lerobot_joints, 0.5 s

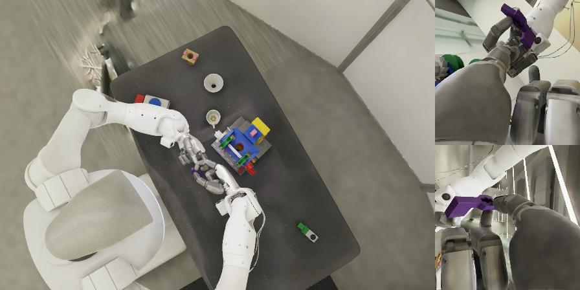R joints 91 -40 -18 88 -30 34 18, 351 23 254, -79 61 -9, -57 -66 49, 7, tips -44 -90 190, -41 -102 190, -23 -77 97, -4 -81 91, 15 -88 82. L joints 41 -44 21 82 13 43 -21, 373 40 184, -25 -73 64, 19 -68 -71, 28, tips -44 79 197, -42 115 196, -21 75 100, -1 76 94, 18 83 84. Camera 385 -87 1322, 8 14 -99, 87 -50 0
{"right_j1.pos": 90.8, "right_j2.pos": -40.3, "right_j3.pos": -18.4, "right_j4.pos": 88.0, "right_j5.pos": -29.7, "right_j6.pos": 34.2, "right_j7.pos": 17.7, "right_grip.pos": 7, "right_thumb_x.pos": -43.5, "right_thumb_y.pos": -89.8, "right_thumb_z.pos": 189.9, "right_index_x.pos": -40.7, "right_index_y.pos": -101.6, "right_index_z.pos": 189.5, "right_middle_x.pos": -23.1, "right_middle_y.pos": -77.4, "right_middle_z.pos": 96.7, "right_ring_x.pos": -3.6, "right_ring_y.pos": -80.5, "right_ring_z.pos": 90.8, "right_little_x.pos": 15.5, "right_little_y.pos": -87.7, "right_little_z.pos": 82.0, "left_j1.pos": 40.9, "left_j2.pos": -44.4, "left_j3.pos": 21.2, "left_j4.pos": 82.1, "left_j5.pos": 12.6, "left_j6.pos": 43.1, "left_j7.pos": -20.9, "left_grip.pos": 28, "left_thumb_x.pos": -44.0, "left_thumb_y.pos": 78.9, "left_thumb_z.pos": 197.0, "left_index_x.pos": -42.2, "left_index_y.pos": 114.8, "left_index_z.pos": 195.9, "left_middle_x.pos": -20.6, "left_middle_y.pos": 75.4, "left_middle_z.pos": 100.5, "left_ring_x.pos": -1.0, "left_ring_y.pos": 76.1, "left_ring_z.pos": 94.2, "left_little_x.pos": 18.2, "left_little_y.pos": 82.8, "left_little_z.pos": 84.5}

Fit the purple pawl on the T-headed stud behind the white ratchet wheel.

{"right_j1.pos": 90.8, "right_j2.pos": -40.3, "right_j3.pos": -18.3, "right_j4.pos": 88.0, "right_j5.pos": -29.7, "right_j6.pos": 34.2, "right_j7.pos": 17.8, "right_grip.pos": 0, "right_thumb_x.pos": -43.5, "right_thumb_y.pos": -89.8, "right_thumb_z.pos": 189.9, "right_index_x.pos": -40.7, "right_index_y.pos": -101.6, "right_index_z.pos": 189.5, "right_middle_x.pos": -23.1, "right_middle_y.pos": -77.5, "right_middle_z.pos": 96.7, "right_ring_x.pos": -3.6, "right_ring_y.pos": -80.5, "right_ring_z.pos": 90.8, "right_little_x.pos": 15.5, "right_little_y.pos": -87.7, "right_little_z.pos": 82.0, "left_j1.pos": 41.1, "left_j2.pos": -45.4, "left_j3.pos": 21.8, "left_j4.pos": 89.8, "left_j5.pos": 11.0, "left_j6.pos": 35.4, "left_j7.pos": -18.5, "left_grip.pos": 31, "left_thumb_x.pos": -43.8, "left_thumb_y.pos": 79.4, "left_thumb_z.pos": 196.8, "left_index_x.pos": -42.1, "left_index_y.pos": 114.4, "left_index_z.pos": 195.8, "left_middle_x.pos": -20.6, "left_middle_y.pos": 75.4, "left_middle_z.pos": 100.5, "left_ring_x.pos": -1.0, "left_ring_y.pos": 76.1, "left_ring_z.pos": 94.3, "left_little_x.pos": 18.2, "left_little_y.pos": 82.8, "left_little_z.pos": 84.5}
